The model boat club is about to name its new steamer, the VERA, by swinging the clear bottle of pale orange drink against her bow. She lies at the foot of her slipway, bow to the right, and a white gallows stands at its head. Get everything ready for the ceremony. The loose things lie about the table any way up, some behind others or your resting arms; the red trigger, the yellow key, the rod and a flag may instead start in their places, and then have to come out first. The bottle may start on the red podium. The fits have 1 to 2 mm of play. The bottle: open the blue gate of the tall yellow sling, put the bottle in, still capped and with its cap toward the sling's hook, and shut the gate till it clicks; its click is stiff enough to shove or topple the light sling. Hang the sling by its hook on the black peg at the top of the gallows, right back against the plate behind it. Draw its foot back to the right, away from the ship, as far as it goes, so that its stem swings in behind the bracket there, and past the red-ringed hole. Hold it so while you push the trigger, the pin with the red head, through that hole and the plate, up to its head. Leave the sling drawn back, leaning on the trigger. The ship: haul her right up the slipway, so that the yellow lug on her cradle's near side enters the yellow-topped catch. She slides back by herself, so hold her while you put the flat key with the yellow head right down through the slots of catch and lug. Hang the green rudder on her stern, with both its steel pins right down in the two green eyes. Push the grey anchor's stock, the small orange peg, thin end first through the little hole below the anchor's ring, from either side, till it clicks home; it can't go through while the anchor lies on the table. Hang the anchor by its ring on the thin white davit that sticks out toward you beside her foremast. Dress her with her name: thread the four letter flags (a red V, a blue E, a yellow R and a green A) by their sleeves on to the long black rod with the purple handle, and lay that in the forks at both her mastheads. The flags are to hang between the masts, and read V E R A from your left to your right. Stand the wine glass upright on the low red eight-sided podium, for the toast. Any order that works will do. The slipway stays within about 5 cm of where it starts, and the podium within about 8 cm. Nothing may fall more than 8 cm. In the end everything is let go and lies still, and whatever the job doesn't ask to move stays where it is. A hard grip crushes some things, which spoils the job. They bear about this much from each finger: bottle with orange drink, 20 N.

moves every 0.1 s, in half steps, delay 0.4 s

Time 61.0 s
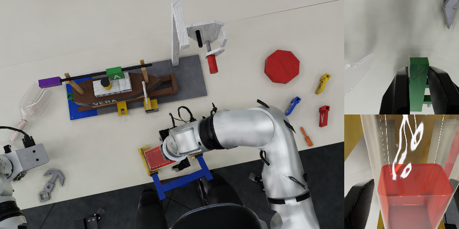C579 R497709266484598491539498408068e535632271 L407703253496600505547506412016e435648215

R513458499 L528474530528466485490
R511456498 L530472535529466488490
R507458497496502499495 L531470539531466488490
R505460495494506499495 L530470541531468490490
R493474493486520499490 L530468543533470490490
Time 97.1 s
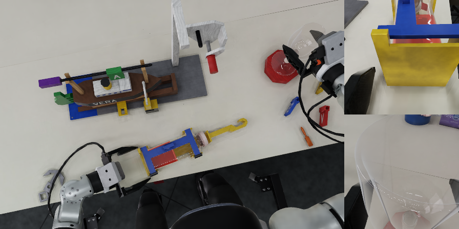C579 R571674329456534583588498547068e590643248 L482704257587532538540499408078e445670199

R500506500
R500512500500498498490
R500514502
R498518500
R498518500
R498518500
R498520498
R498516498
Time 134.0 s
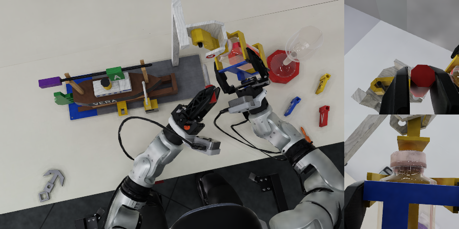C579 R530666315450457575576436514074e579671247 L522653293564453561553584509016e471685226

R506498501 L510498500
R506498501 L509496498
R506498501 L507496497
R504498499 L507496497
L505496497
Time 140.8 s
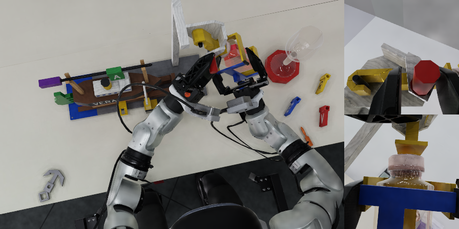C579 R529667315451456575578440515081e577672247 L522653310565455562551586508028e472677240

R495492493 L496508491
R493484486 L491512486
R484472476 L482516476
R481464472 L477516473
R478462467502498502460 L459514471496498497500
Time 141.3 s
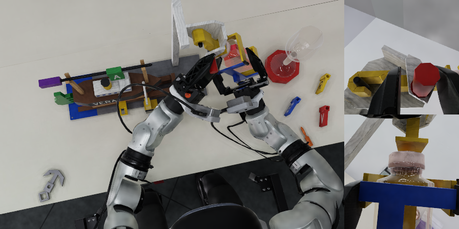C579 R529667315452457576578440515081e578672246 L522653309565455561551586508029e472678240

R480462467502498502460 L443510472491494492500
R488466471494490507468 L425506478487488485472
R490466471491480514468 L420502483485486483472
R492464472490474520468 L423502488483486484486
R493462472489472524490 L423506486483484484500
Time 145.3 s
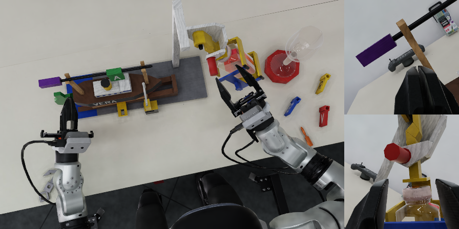C579 R526658303440467573579458545042e587665241 L443672293504482598586550505000e453679204

L484498499
L490498498
L494496499
L494496499
L494496499
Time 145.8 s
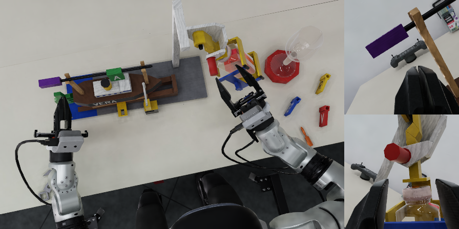C579 R526658303440467573579458545042e587665241 L440673294502484599587549506000e452678205

L494498499
L496498499
hold
hold
hold
hold
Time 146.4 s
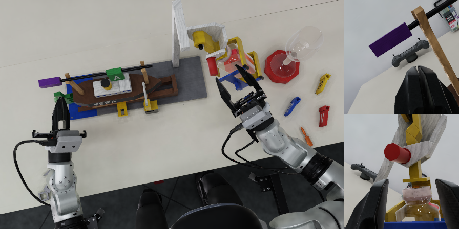C579 R526658303440467573579458545042e587665241 L439673293502484599587549507000e452678205

R491508496498502502500
R481514494495502503500
R469526492491506506500
R463534492487510505500
R459540492485512505500
R457542489485512503500
R457542489487510503500
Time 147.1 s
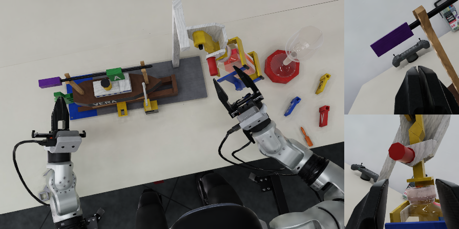C579 R525660303442466574580461545042e586667241 L439672293501484599587549507000e452678205

R457540489487510503500
R459542492487510503500
R459546492485512503500
R459546490485512503500
R457546489485512501500
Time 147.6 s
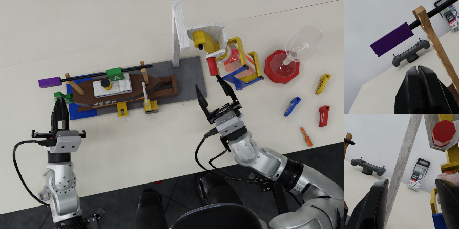C579 R516667301451471582586471541042e578675241 L439672293501484599587549507000e452678205

R457544489487510501500
R455544489487510503500
R456544487487510503500
R454542484487510503500
R456542485487510503500
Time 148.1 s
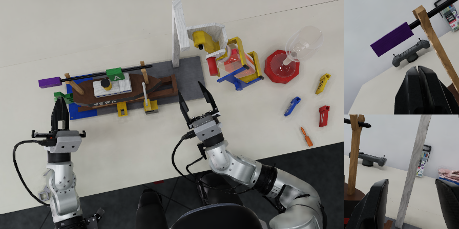C579 R507675300460478589591480536042e567682240 L439672293501484599587549507000e452678205

R454542486487508503500
R452540484489508504500
R452538484489508504500
R452538484489508504500
R466524485493504503500e461498492 Le500500500
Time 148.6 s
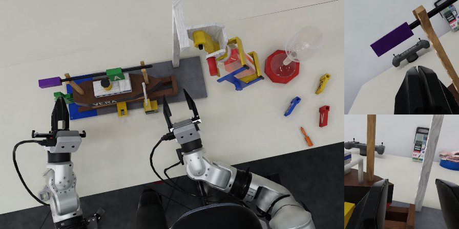C579 R499684299470486595595487528042e555686238 L439672293501484599587549507000e452678205

R480512488e484498501 Le500500500
R488500489e498498508 Le500500500
R470510486495498503500
R471512484495498503500e477494503 Le500500500
R477510485e484496507 Le500500500
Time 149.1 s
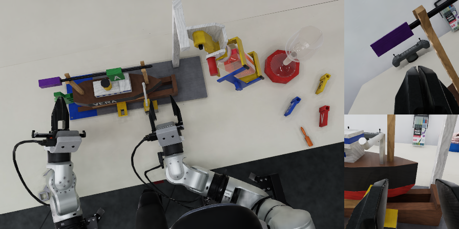C579 R492691298479494598598493521042e544686237 L439672293501484599587549507000e452678205

R479502485500492500500e497496514 Le500500500
R480498486500492500500e499496514 Le500500500
R467512483495496503500
R467512483495496503500e473494503 Le500500500
R468508485498494502500e480492508 Le500500500
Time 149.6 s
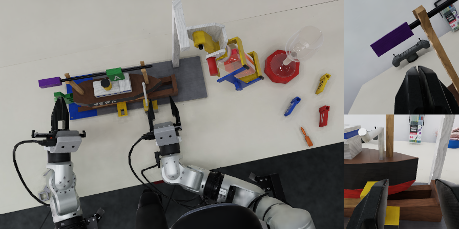C579 R491693298483495598598494517041e542685239 L439672293501484599587549507000e452678205

R466500485500488500500e493494513 Le500500500
R468498485500486500500e495494513 Le500500500
R455510482496488501500
R453510482494488501500e471490502 Le500500500
R450512484494488501500
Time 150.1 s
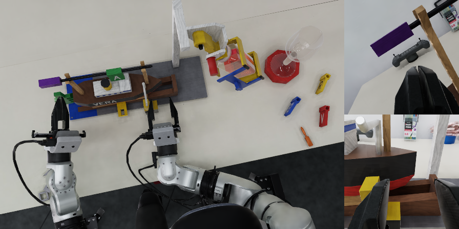C579 R491694298488496599599496512039e539684241 L439672293501484599587549507000e452678205

R451502482498484502500e477492501 Le500500500
R453498482500482502500e483492505 Le500500500
R455494482502480500500e488492510 Le500500500
R455492482500480500500e490492510 Le500500500
R457492483500480500500e490492510 Le500500500
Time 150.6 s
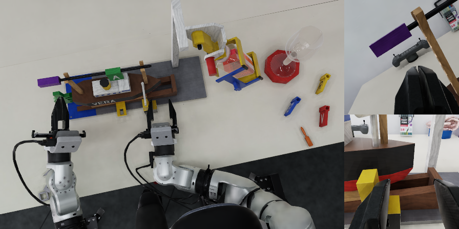C579 R491697298493499600600497507039e537683242 L439672293501484599587549507000e452678205

R457492481500482502500e490492510 Le500500500
R451496480500482502500
R451496482500482502500e478492499 Le500500500
R451496482500482502500
R451492482502480502500e484492501 Le500500500
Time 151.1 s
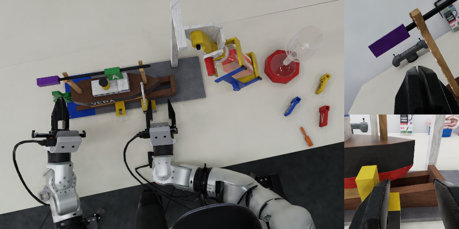C579 R490698298493500600600497507038e535682244 L439672293501484599587549507000e452678205

R453490482502480502500e485492503 Le500500500
R451490482502480502500
R451490482502480502500
R453490482502480502500
R453488482502480502461
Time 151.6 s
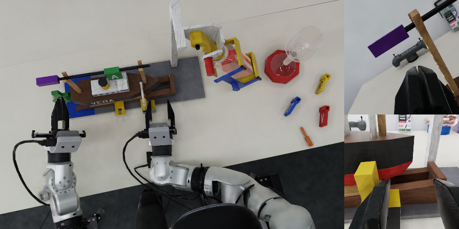C579 R490699298495500600600498505038e534681245 L439672293501484599587549507000e452678205

R453488482502480500461
R466486485504486503477
R487490493504494501500
R491494496
R493494496
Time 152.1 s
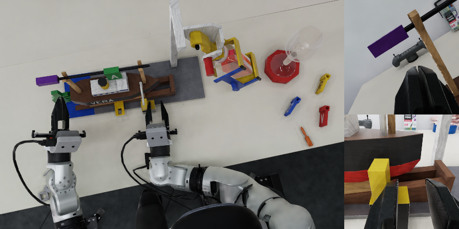C579 R487699297489501599599498511013e533680245 L439672293501484599587549507000e452678205

R492494498
R493496496
R494496499
R494486499
R494474499
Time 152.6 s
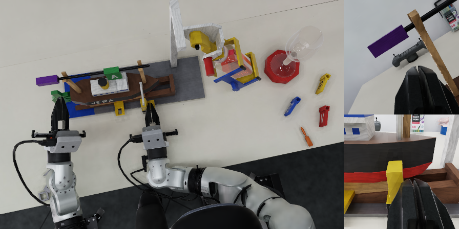C579 R485698296486500599599498514000e532680245 L439672293501484599587549507000e452678205

R495466497
R495466497
R495466497
R496466499
R500478502e507504495
R519502508495508497500e508508489
R518506510496510497500
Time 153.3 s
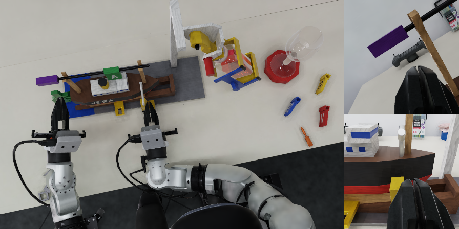C579 R484692295485499599599498515000e534680247 L439672293501484599587549507000e452678205

R514504509498508498500
R517508508498508498500
R517510508499508496500
R513510507498506498500
R511508504
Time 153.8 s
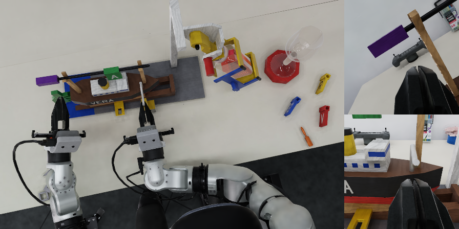C579 R481688294481499598598500519000e535680247 L439672293501484599587549507000e452678205

R505504503
hold
hold
hold
R500504480489496494540
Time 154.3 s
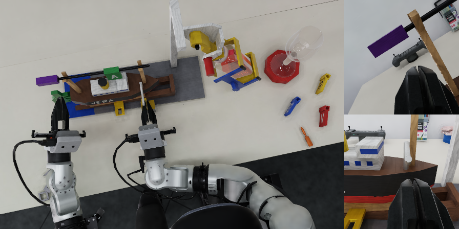C579 R483689295484499599599498516000e536680247 L439672293501484599587549507000e452678205

R501508465480494490540
R499508457476492489535
R496506471483494492516e508514479
R499510477479496494505e504514472
R499508484476498495500
R495504485476498499500
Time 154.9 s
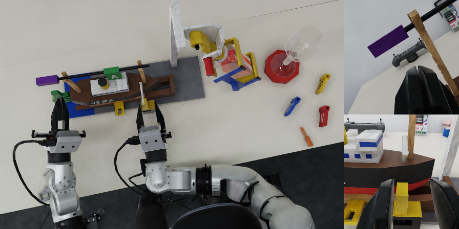C579 R484689292483507598598496517036e537681247 L439672293501484599587549507000e452678205

R494512489476502499500
R495510493484502501500e488502487 Le500500500
R495512497486504499500e485502483
R498508500492502500500e491500494 Le500500500
R496508501490504500500
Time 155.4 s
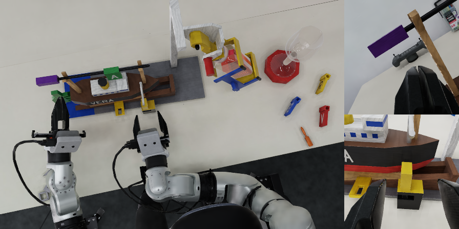C579 R484692288482524595598496519046e538683243 L439672293501484599587549507000e452678205

R498508500492502498500e493494507 Le500500500
R496506499494502499500e494494511 Le500500500
R494508499492502500500
R496510497492502500500e494494509 Le500500500
R496510497492502500500
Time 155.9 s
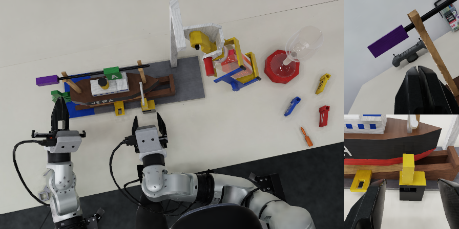C579 R483694288486533593599498516046e536683242 L439672293501484599587549507000e452678205

R496502497
R499504496
R496500497
R495500497
R496498497
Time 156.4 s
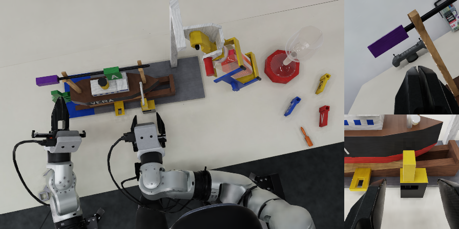C579 R483695288488537592599499514046e534681244 L439672293501484599587549507000e452678205

R496498497
hold
hold
hold
R498504510
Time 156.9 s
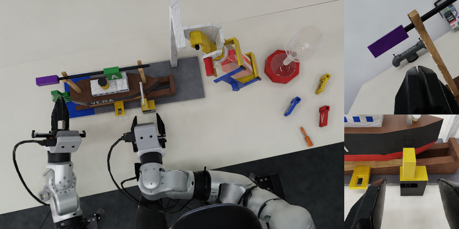C579 R483695288488538592599499514046e534681244 L439672293501484599587549507000e452678205

R498504510e498496510 Le500500500
R498508518498502500500
R501508515e498494510 Le500500500
R501514525496502497500
R500510520e496494509 Le500500500
R500514531496502497500
R498514528
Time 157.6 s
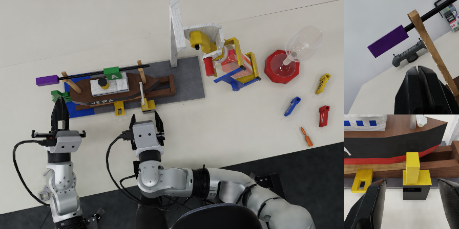C579 R482695289487538592599499514046e533680245 L439672293501484599587549507000e452678205

R501514527
R503510517
R501506513498502500500
R502504509
R503502507
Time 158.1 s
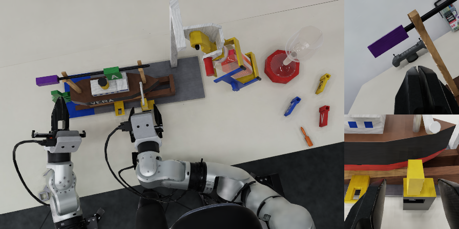C579 R481697294487539591599498515046e532679247 L439672293501484599587549507000e452678205

R503502505498502500460
R503502505500502500460
R504502503500502498468
R500500502500500500487
R500500502500500500488
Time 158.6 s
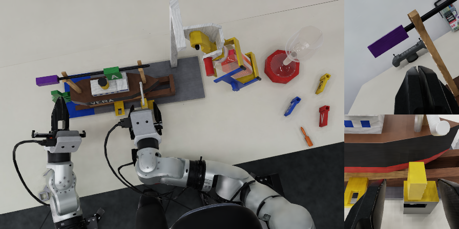C579 R480698296488540591599498515039e532678248 L439672293501484599587549507000e452678205

R500500502500500500488
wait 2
R500490502
R500478502
R500468502
R500464502e495500495
R500464502e493502493
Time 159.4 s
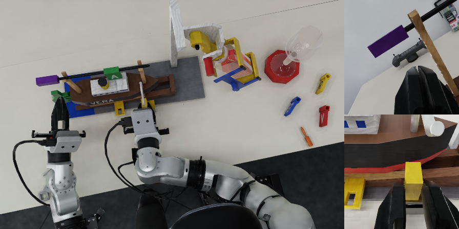C579 R481698296489540591599497513013e532678248 L439672293501484599587549507000e452678205

R500462502
R500472502
R502484500
R504496501
hold
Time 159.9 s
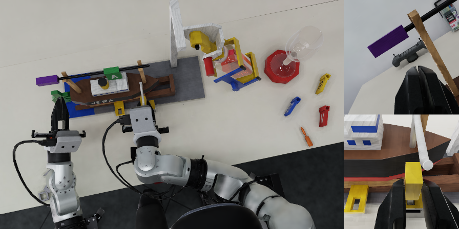C579 R481693296489541590599497514013e531678248 L439672293501484599587549507000e452678205

hold
hold
hold
hold
hold
hold
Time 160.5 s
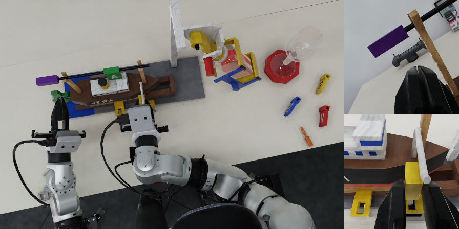C579 R480690296488540591599497514013e531678248 L439672293501484599587549507000e452678205

Re507486526
Re512470549
R498504498
R501514494
R506506501
R507496507
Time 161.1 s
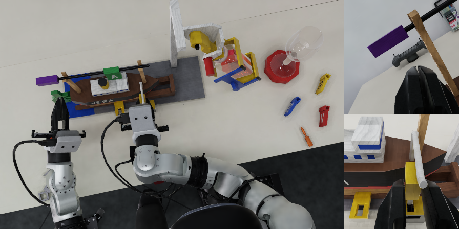C579 R481689297488539591599497514013e531677250 L439672293501484599587549507000e452678205

R507494507
R504500503
hold
hold
hold
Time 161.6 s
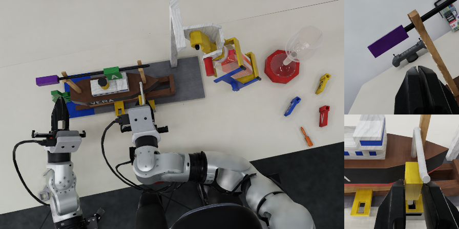C579 R480690296488540591599498514013e532674253 L439672293501484599587549507000e452678205

hold
R502500500502498500490 L497498514
R504498499502498502490 L495498525498502500500
R502498498 L493498545
R499498496 L491502553496504499500
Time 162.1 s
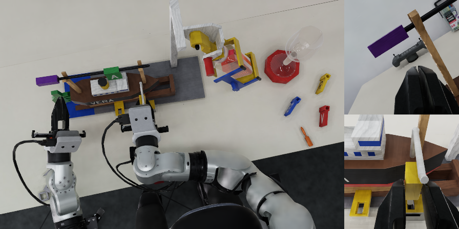C579 R481690296489540591599498514013e532674254 L439672293501484599587549507000e452678205

Re501512486 L498504549
Re500514482 L507508534498504500500
L522504521
R498492502 L532502513
L539498510
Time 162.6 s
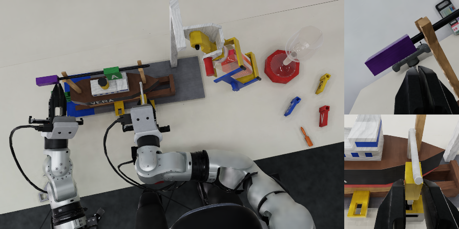C579 R481690296488540591599498514013e533674254 L437670301503483599587549506000e451678212

L545494509
Re498512481 L551494510
Re498514479 L551494509
L536496505
R502498502 L534496505
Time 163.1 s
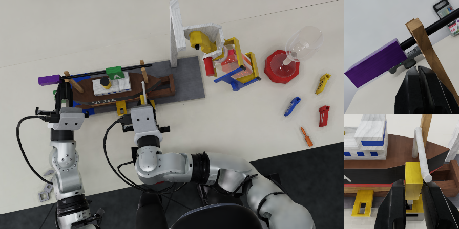C579 R481690296488540591599498514013e533676252 L442671305503484599587548505000e452678216

L531498506
L535498507
L525498505
Re496512479 L522496504
Re497512477 L524496505
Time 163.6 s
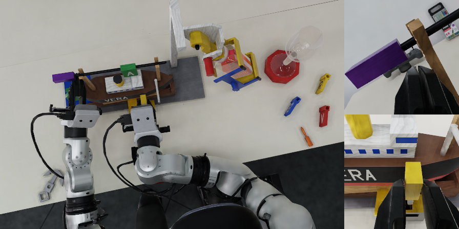C579 R481690296488540591599498514013e532677250 L449670306503484599587548505000e454680216

L527494506
R501496504 L524496505
L522494504
L522494504
L520494504
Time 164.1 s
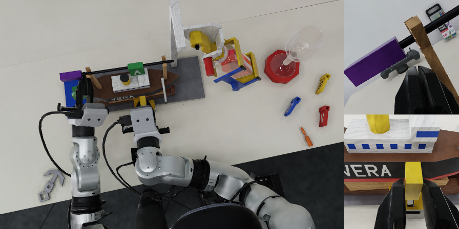C579 R481690295487540591599498514013e532678248 L453670307503484599587548505000e455681216

L515496505
L511496504
L509496504
L509496504
L510496502
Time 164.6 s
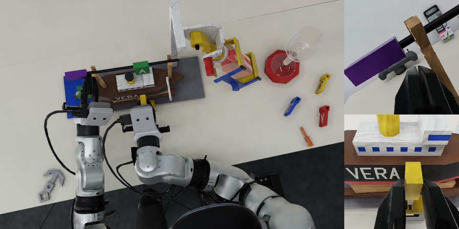C579 R481690296488540591599498514013e531678248 L455670307503484599587549505000e456681216

L508498502
L504498501
L504498501
hold
hold
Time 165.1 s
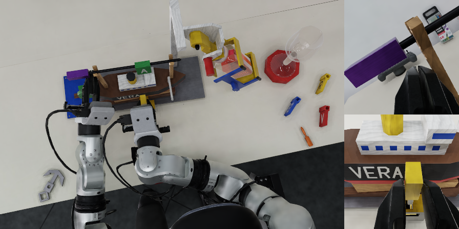C579 R481690296488540591599498514013e531678247 L456669308504484599587549505000e456681217

hold
R500502500
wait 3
R500502500
R500504500
R500506500
R500508498
R500508500
R500508500
R500506500e503500505 Le500500500
